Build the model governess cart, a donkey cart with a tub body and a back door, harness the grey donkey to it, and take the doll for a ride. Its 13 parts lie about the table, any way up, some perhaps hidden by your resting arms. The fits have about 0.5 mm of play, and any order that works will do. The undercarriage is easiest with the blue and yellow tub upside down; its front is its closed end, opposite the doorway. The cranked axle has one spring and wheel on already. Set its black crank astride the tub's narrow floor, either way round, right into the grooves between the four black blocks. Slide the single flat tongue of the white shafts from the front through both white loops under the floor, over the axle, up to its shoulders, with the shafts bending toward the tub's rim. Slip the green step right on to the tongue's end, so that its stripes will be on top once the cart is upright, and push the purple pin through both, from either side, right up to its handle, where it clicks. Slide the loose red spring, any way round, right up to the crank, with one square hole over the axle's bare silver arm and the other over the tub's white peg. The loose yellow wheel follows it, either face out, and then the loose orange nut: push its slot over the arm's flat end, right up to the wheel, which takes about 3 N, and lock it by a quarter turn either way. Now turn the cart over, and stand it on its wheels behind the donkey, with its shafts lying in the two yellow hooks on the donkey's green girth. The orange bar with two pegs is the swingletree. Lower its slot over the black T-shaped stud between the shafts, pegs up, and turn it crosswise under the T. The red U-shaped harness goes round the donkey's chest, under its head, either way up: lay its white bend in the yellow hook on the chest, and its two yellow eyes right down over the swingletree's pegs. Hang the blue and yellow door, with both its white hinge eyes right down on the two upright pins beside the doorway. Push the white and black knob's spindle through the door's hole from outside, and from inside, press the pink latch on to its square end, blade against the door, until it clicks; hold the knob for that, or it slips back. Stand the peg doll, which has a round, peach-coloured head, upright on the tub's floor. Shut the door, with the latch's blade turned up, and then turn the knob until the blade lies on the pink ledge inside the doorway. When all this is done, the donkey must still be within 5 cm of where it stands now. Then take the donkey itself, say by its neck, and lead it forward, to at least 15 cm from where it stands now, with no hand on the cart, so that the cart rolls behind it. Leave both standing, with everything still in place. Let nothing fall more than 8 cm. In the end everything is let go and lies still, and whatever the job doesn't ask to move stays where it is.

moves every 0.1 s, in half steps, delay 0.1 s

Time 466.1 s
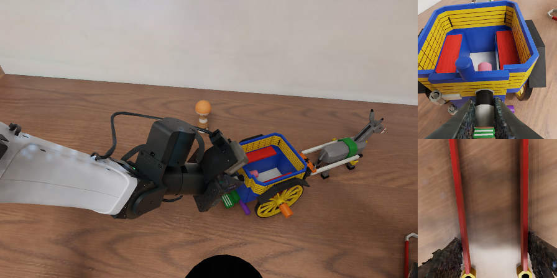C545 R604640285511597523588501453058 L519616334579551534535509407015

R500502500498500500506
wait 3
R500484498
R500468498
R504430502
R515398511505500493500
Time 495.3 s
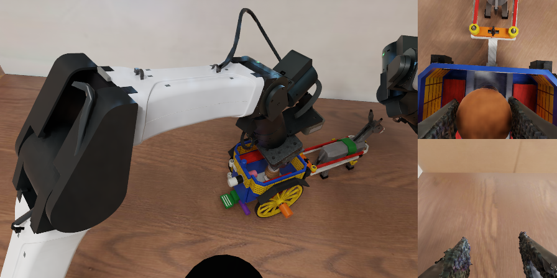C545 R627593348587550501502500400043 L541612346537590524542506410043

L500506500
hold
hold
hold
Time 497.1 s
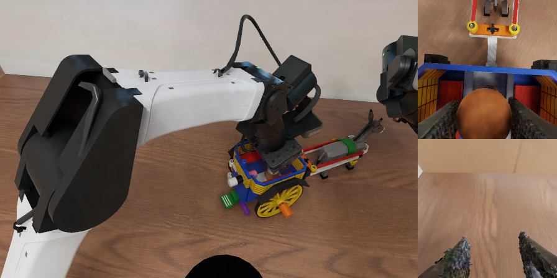C545 R627593348587550501502500400043 L542614346537590524542507409043

L498504500
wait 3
L498502500498500500514
hold
L500502500498500500496
L498500500498500500491
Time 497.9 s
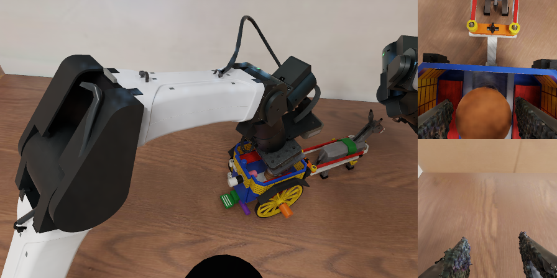C545 R627593348587550501502500400043 L542614346537590524542507409053

hold
hold
hold
hold
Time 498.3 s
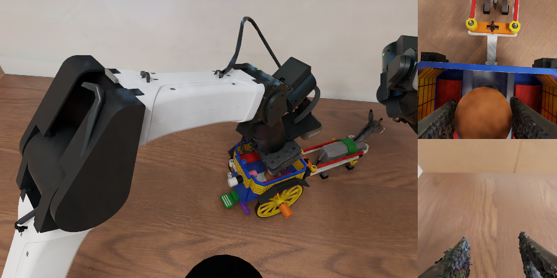C545 R627593348587550501502500400043 L541615346536590523542506409047

L502496500
L502496500
L504496502502500498508
L502496502502500498508
L502496502
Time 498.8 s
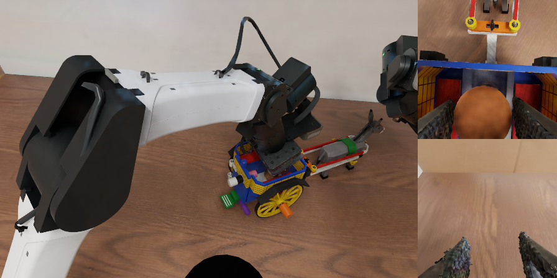C545 R627593348587550501502500400043 L541615346536590523542506409052

L502496500
L502496500
hold
hold
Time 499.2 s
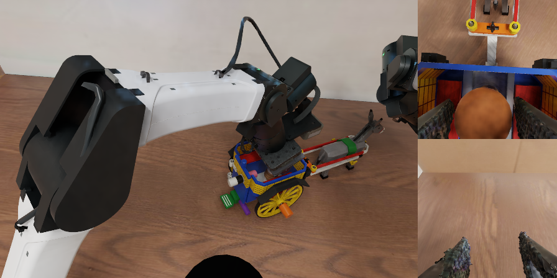C545 R627593348587550501502500400043 L542615346537590523542507409054

hold
hold
hold
L498496500
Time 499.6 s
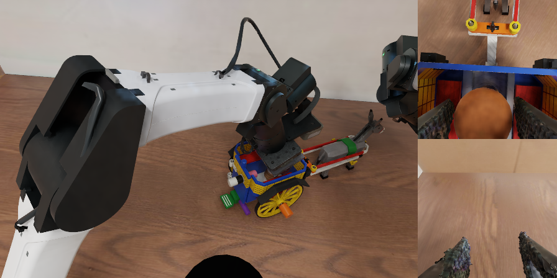C545 R627593348587550501502500400043 L541615346537590523542507409054

L500494500
R456478519500492500500 L494480497
R413454537500486502500 L487464495
R387454554506472499500 L473432487
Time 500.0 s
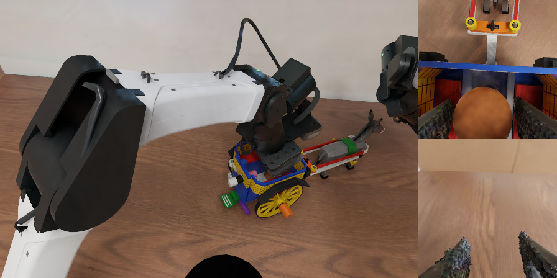C545 R624592348586551501503497400043 L541615346536590523542506409054

R382470564512464499500 L464396482
R390504549504460500500 L454368482505504485500
R395528535494458499500 L446360487504506476500
R406568527488464499500 L427366489503512466509
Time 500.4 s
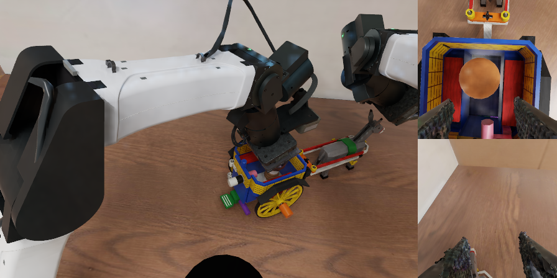C545 R606585359584549522522507403043 L535604342536591521541505409054

R416596523484472500500 L412382483502520462509
R433624517484484500500 L411390479504526459510
R445646516484492500500 L419388474510530455506
R466628505482496500500 L423388470516534454500
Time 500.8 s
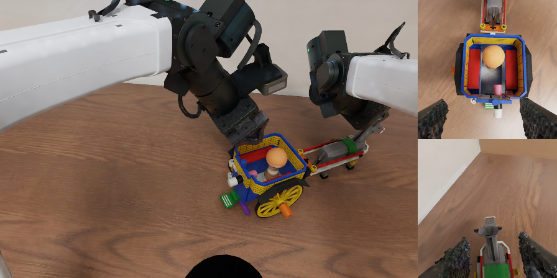C545 R592594364580549534535508407043 L519585341554582521538499407067

R483590494484500498500 L422386468519534454500
R495544492492500499500 L453420473515528466500
R495530494 L486454477508522479500
R495530492494500499500 L506486481501518490500
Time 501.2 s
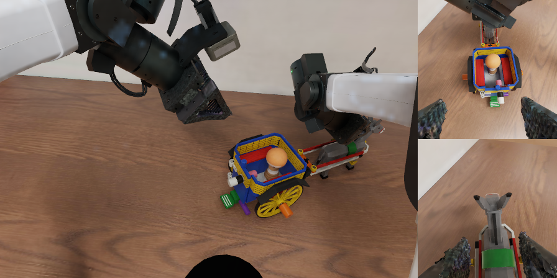C545 R590604365580550533536504407043 L507569339571567522528501404068

R497532492492500497500 L505498489499510494500
R497530494494500497500 L501502494498506496500
R498524496494500497500
R500514496
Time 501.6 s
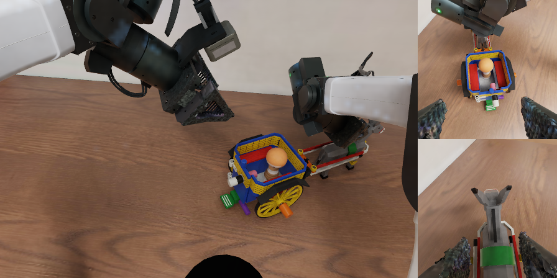C545 R589607364580551532536503407043 L508568337574565518523500403068

R500504498
hold
hold
hold
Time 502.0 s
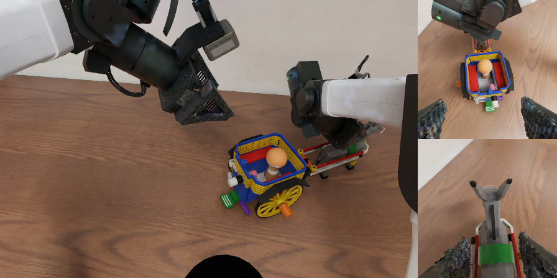C545 R589608364580550532536501407043 L508568337575564517522500402068

hold
hold
hold
hold
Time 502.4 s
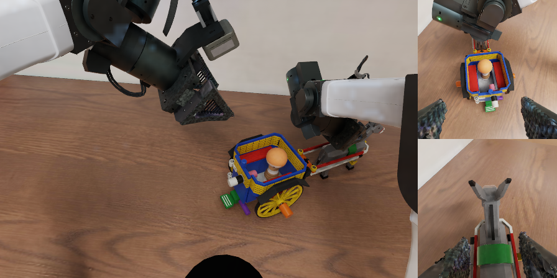C545 R589608364581550531536500407043 L508568337575564517522500402068

R519508508
R536514515
R533516511
R541522506494498501500
R537522508494498503500
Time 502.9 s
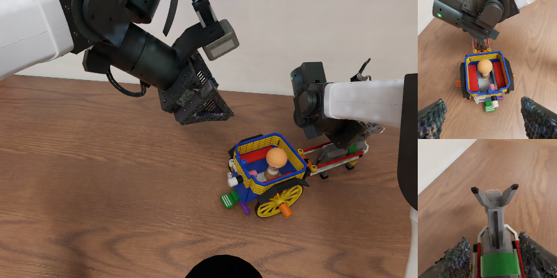C545 R592609366581549532535503406043 L508568337575564517522500402068

R529520507494496503500
R525520508494496505500
R521518508494496505500
R521518508496496504500
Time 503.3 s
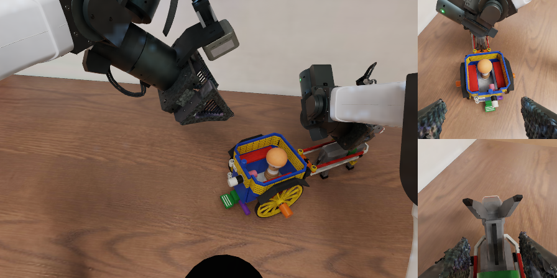C545 R596611367582548531535502406043 L508568337575564517522500402068

R521516510498496504500
R521514508496496504500
R521518506496496504500
R515516507496498504500
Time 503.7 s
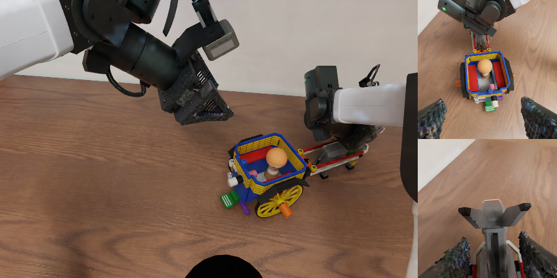C545 R599612368582548532535502406043 L508568337575564517522500402068

R513512505496498504500
R511510505498496504500
R509504505
R508502503
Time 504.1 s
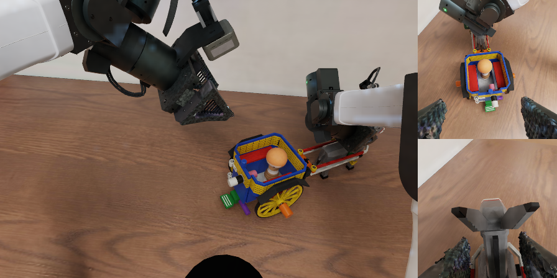C545 R600614368582549531535501406043 L508568337575564517522500402068

R508504501
R508504503
R506502501498498504464
R502500502500498502464
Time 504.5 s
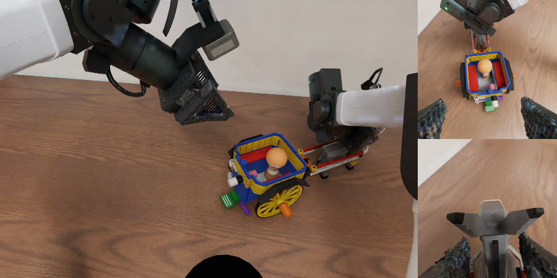C545 R601615369581550532536501407033 L508568337575564517522500402068

R498498502500500502486
R498498502500500502490
R498496502500500502490
R498496502500500502490
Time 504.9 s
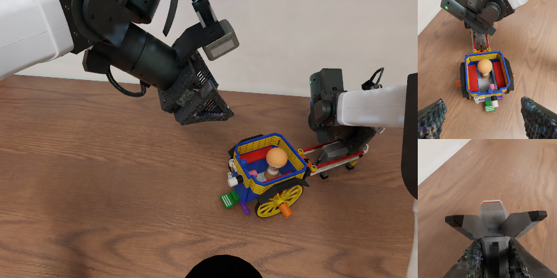C545 R601615369581550532536500407019 L508568337575564517522500402068

R498496502
R498496504
R498496504
R498496504
R498496504
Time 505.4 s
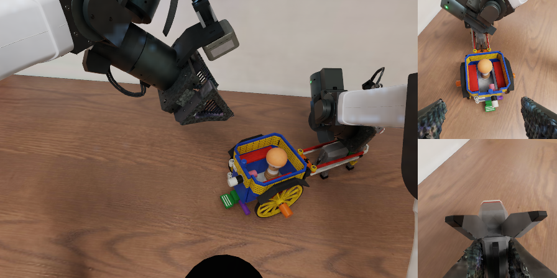C545 R601615369580550531536500407019 L508568337575564517522500402068

R498496502
R498496502
R498496502
hold
hold
R498498502
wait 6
R502496504
R504494504
R507494505
R511494507
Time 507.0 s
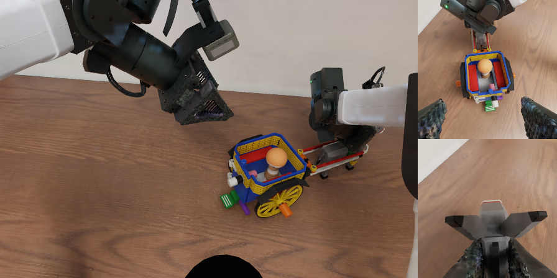C545 R601615369580551531536500407019 L508568337575564517522500402068

R517494508
R523494510
R531492511
R539492512504504496490
